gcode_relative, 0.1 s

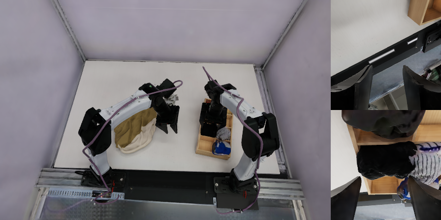R 261 -191 89, -1 0 -100, -17 -98 0, 67. L 212 -2 147, -8 -44 -89, -14 -88 45, 40. Camera -168 7 973, 50 3 -87, 5 -100 0

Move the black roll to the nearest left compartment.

T1 G91 G1 X-0.2 Y-0.5 Z-3.7 A0.0 B0.0 C0.0 S68.0
T2 G91 G1 X0.0 Y0.0 Z0.0 A0.0 B0.0 C0.0 S40.3
